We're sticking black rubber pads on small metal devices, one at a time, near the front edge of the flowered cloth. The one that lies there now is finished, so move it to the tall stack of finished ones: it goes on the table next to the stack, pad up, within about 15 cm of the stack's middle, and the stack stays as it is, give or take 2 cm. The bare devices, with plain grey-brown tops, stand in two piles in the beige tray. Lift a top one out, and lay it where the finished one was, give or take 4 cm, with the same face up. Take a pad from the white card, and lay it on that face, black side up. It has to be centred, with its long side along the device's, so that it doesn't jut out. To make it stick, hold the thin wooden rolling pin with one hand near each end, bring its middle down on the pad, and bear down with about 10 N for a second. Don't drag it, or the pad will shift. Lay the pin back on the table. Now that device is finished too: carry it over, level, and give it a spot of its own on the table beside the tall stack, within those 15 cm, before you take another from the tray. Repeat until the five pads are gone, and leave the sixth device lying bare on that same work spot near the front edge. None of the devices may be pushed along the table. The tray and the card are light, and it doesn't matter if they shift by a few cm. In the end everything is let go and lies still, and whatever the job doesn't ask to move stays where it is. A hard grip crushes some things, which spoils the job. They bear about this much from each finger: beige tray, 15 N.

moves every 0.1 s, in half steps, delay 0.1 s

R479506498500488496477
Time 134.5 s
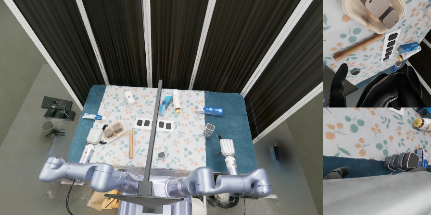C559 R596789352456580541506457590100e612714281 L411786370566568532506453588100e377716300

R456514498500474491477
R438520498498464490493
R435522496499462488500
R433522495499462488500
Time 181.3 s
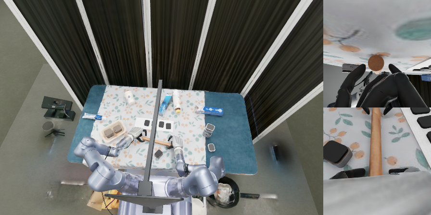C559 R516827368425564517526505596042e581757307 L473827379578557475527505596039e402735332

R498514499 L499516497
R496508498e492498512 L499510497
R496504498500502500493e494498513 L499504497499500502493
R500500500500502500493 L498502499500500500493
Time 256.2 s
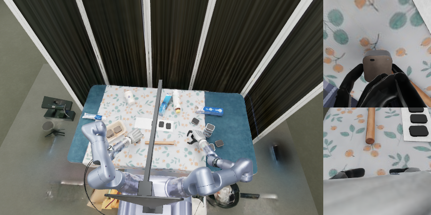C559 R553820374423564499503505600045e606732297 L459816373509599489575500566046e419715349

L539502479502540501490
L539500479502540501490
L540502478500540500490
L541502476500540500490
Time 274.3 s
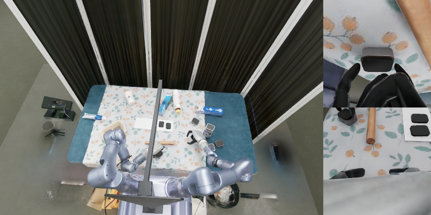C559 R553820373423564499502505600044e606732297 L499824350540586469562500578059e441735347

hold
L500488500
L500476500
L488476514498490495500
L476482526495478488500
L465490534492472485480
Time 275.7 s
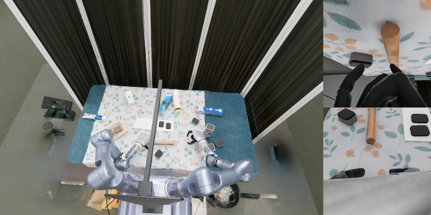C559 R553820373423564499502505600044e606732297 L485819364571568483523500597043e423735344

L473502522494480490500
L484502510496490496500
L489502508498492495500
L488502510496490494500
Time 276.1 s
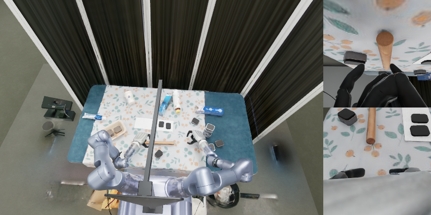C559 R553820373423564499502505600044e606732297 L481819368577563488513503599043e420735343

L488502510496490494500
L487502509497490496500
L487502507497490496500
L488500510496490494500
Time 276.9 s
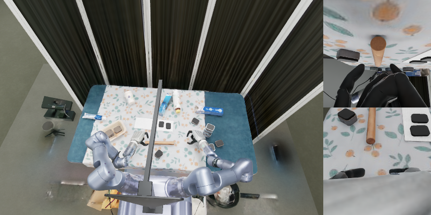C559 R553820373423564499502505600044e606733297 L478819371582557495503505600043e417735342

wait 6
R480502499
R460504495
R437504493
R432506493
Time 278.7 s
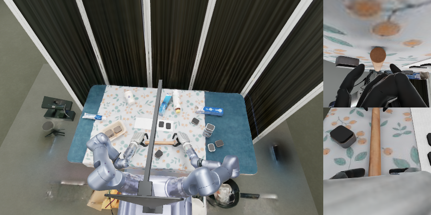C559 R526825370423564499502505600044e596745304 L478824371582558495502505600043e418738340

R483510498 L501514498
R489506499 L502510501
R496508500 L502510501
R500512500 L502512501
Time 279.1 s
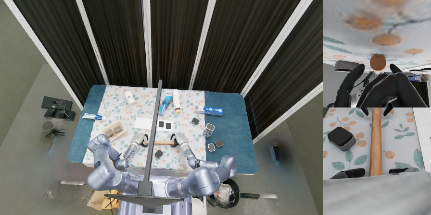C559 R523826370423564499502505600044e594748305 L478827371582558495502505600043e418740339

R500514500 L501514498
R498516499 L503512499
R499510497 L502508501
R499504497498500499493 L502502501500500500493
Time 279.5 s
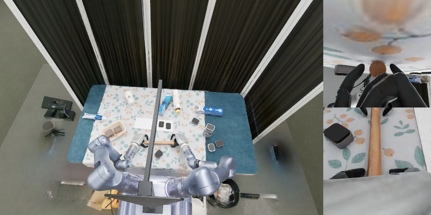C559 R523829370423564499503505600044e592749305 L478829371582558495502505600043e419742339

R500502500500500500493 L500502500500500500493
R500500500500500500485 L500500500498500499485
R501500498500500500485 L500500500498500499485
R500500500500500500485 L499500502500500500485
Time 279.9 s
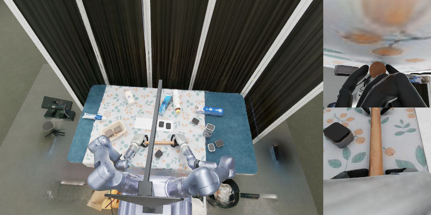C559 R523829370423564499502505600027e592749305 L478830371582557495502506600026e419742339

R500500500500500500488 L501500503501500498488
R500500500500500500493 L501500503501500498493
R500500500500500500493 L500500500500500500493
R500500500500500500493 L500500500500500500493
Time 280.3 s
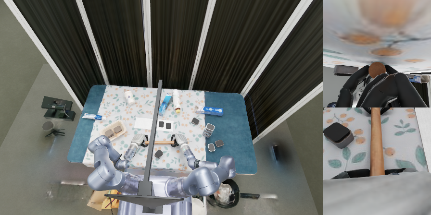C559 R523829370423564499503505600025e592749305 L478830371582557495502506600024e419742339

hold
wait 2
R500488500500500500480 L500488500500500500481
R500478500 L500476500
R500466500 L499464502
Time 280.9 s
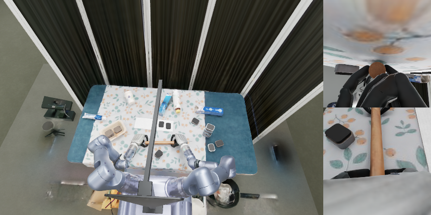C559 R523828370423564498503505600025e593748305 L478828370582557495502506600024e418741339

R501460498 L500458500
R500458482 L501458485
R499460466 L499458470502502501490
R497478449499502502490 L497476453
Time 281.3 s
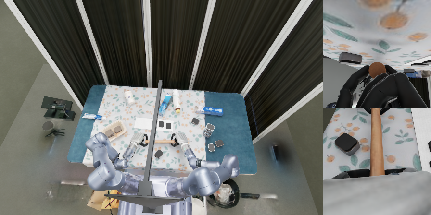C559 R523820367423564499503505600025e596745304 L478820368582557495503506600024e416738340

R496492442 L496490446
R496500437498504499490 L497498440
R497500445 L497498447501502498490
R497500465 L498498468
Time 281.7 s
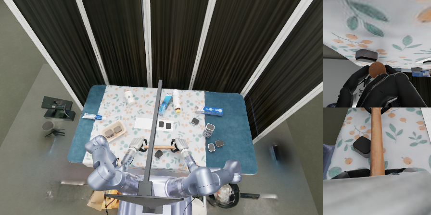C559 R522818356424565500504505600025e598746298 L477818357581558494504506600024e415741338

R500504473 L499502475
R501506471 L500504473
R499508475 L499504475
R499510488 L500508491
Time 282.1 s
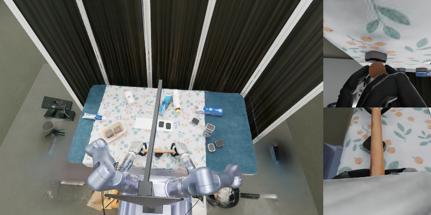C559 R521819350423564500504505600025e598748293 L477819351582557493504506600024e415744335

R502514496 L501512498
R501512498 L500510500
R500508500 L500506500
R500506500 L500504500
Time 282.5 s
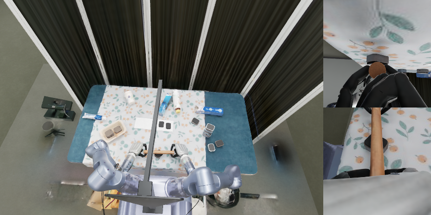C559 R521820349424564500504505600025e597749292 L477821350582557493504505600024e415746334

R501506498 L500504500
R501506498 L500504500
R501508498 L500504500
R500508500 L500506500
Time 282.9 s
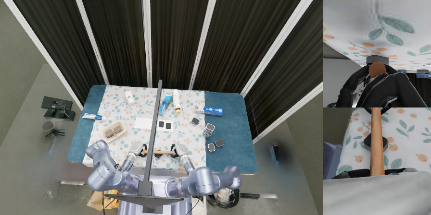C559 R522821349423564500505505600025e597749292 L477822350582557493504505600024e416746333

R500508500 L500506500
R500508496 L500506496
R500510491 L500508491
R501508489 L500506491e490506488
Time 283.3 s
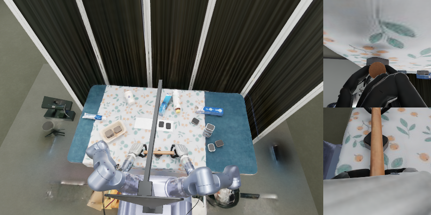C559 R521823349424564500504505600025e597750292 L477823350582557494504505600024e416747333

R500508491 L499506493e491504491
R501508494 L501506494
R501508494 L500506496
R501508494 L500506496
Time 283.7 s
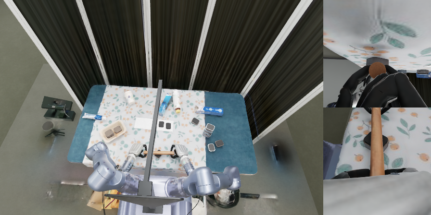C559 R521823348423564501505504600025e596750292 L477823350582557494504504600023e415748332

R501508494 L500506496
R501508494 L501506494
R501508494 L501506494
R501508494 L500506496
R501508494 L500506496
R501508494 L501506494
R501508494 L501506494
R501508494 L501506494
R501508494 L501506494
R501508494 L500506496
R501508494 L501506494
R501508494 L501506494
R501508494 L501506494
R501508494 L501506494
R501508494 L501506494
R501508494 L501506494
R501508494 L501506494
R500502500 L500500500
R501498507 L501494507
R502488505 L501486507
R503480504 L501478503
R503480521 L501480521
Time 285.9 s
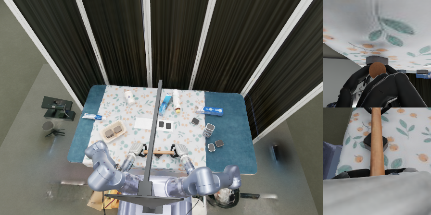C559 R521821349423564500505506600025e597749293 L476822350582557493504505600023e414746333

R503484539 L503482539
R504490558 L504488558
R505496565 L504496567
R504504567 L504504567
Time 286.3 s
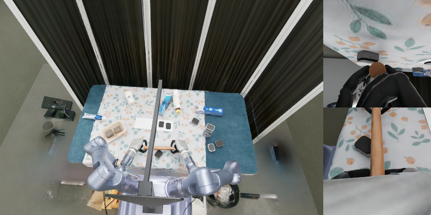C559 R522819357423564500505506600025e597746299 L477819359582557493504505600023e414741337

R503512557 L503510557
R502512541 L502510541
R502518523 L502518523
R502526514 L500524513
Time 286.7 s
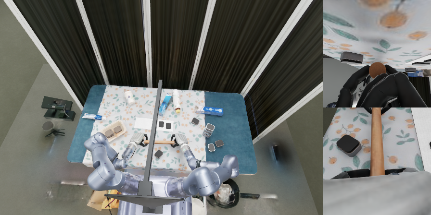C559 R522821368423564500505505600025e595745305 L477821369582557494504505600023e415737340

R500526509 L500524509
R501518507 L499518506
R501516503 L501516503
R499514502 L500514500
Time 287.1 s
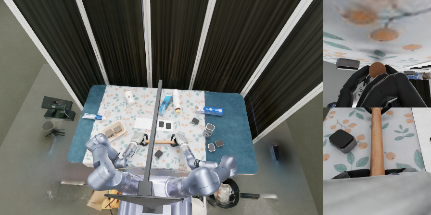C559 R523825369423564500505505600025e593747305 L478826371582557493504505600023e416739340

R500516500 L498514499
R500514500 L500514500
R501514498 L501514498
R501512498 L501512498
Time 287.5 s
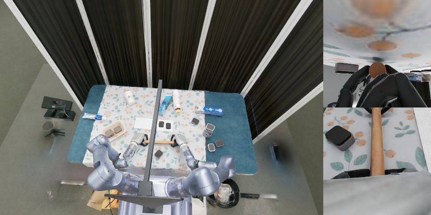C559 R522828370423564500505505600025e592749305 L477828371582557494504505600023e417740339

R501506498500502500530 L499506497499502502531
R500502500500502500530 L498502499499502502531
R500500500500500500520 L500500500500500500521
R500500500500500500506 L503500499500500500506
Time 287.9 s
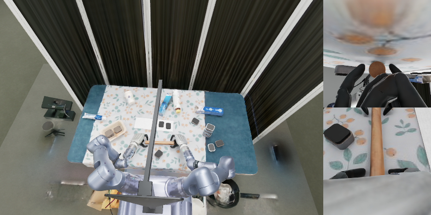C559 R522829369423564500505505600042e592750304 L477829371582557493505505600042e417741339

hold
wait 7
L501490498
L501478498
R500490500 L491462504500498500519
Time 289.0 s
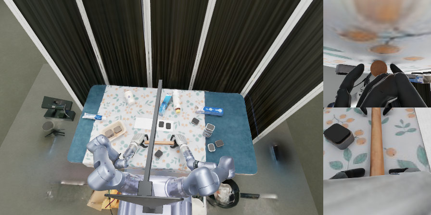C559 R523829369423564500505505600043e592749305 L478828371582557493505506600044e417740339

R500478500 L482452509501496503518
R495466497504492496523 L462456514500492509510
R488462492507486490523 L445462517498486513500
R479472483507476486512 L432474520499484515500
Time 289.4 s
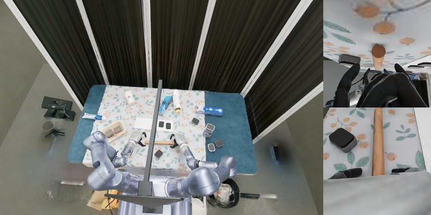C559 R522824369425566499501503600058e593747306 L472820372579561495501507600059e414733342

R475482478509472482505 L432484520499484515500
R474490476510470480500 L430490519498484517500
R472492475512470481500 L430492519498484517500
R473494478512470481500 L430492519498482517500
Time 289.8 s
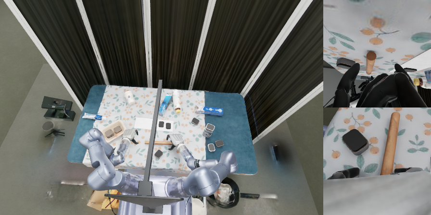C559 R516821364436576490481498598063e594743311 L458818375571570502489508599060e411727343

R473496478510470480500 L431492517496482516500
R473496478510468480500 L431492517497484514500
R474498476510470480500 L430492519499484515500e484482496
R474500476510470480500 L429494516498484517500
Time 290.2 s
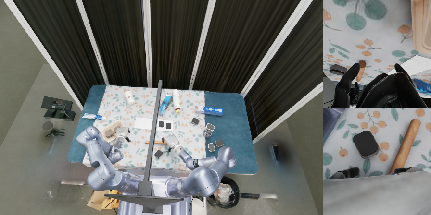C559 R511820359451586483459494591063e591740316 L444816378562578509476508597060e409722343

R471502477509470482500 L427494517498482517500
R471502477509470482500 L426494519498482517500
R472504475510470480500 L429492520499484515500
R471508472510468480500 L430492519498484517500
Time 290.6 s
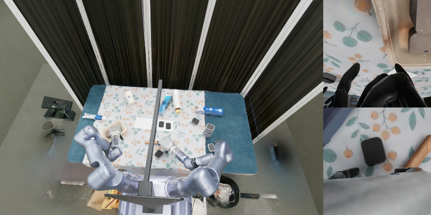C559 R506820355468593482439495579063e587738323 L429816381551585514464506593060e407719343

R471510474509470482500 L431492517498484517500
R475516478507476486500 L438494516497484514500
R482522482505482489500 L445494515498486513500
R490522488504486491500 L458494512500490509500
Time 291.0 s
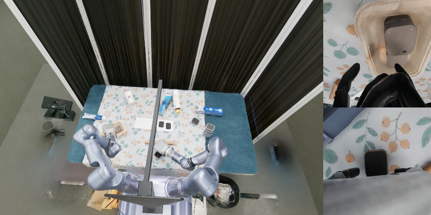C559 R500823351483597483425498566063e581737328 L415815384539591517453504588060e407716343

R493512492502492496500 L476496508500496504500
R495508497 L479498505500496504500
R498510499 L477498506499494506500
R499510497 L477498506499494506500
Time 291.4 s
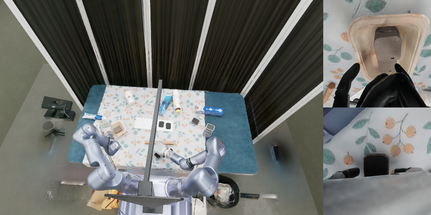C559 R499825350487598484422499562063e579738329 L410814386534592518449502586060e407715344

R499508497 L484498505
R499506497 L485498504501498503500
R501506498 L482496504500496504500
R501506498 L483498503500496504500
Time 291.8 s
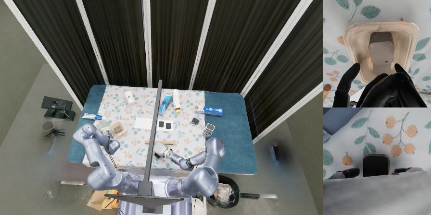C559 R499827350487598484422499562063e579739329 L406814387531593518447501585060e407715344

R499506497 L487498504501496503500
R499506497 L491498504
R499504497498500499495 L495498502
R499502497498500499495
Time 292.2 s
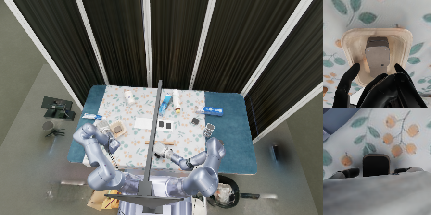C559 R499828350487598484422500562063e579739328 L404814387529594519445500584060e407715344

R499500497500500500491
R499500497500500500491
R498500499500500500491
R498500499500500500491
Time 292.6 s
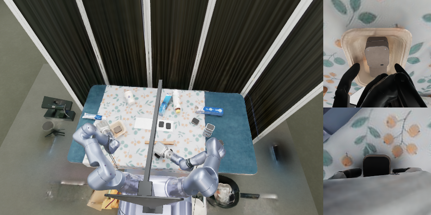C559 R499828350487598484422500563054e578740328 L404814387529594519445500584060e407715344

R500500500500500500491
R500500500500500500491
R500500500500500500491
R500500500500500500495
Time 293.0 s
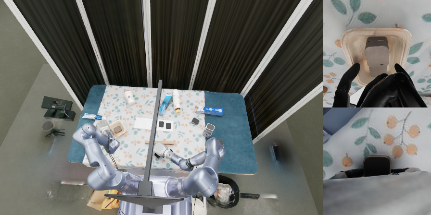C559 R499828349487598484422500562046e578740328 L404814387529594519445500584060e407715344

R500500500500500500495
R500500500500500500495
R500500500500500500505
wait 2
R500488500500500500490
R500476500
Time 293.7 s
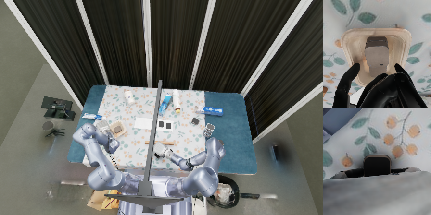C559 R499828349487598483422500562046e579739328 L404814387529594519445500584060e407715344

R519474507502504501490
R538480510502510501490
R559490512500516500490
R566494511500518500490
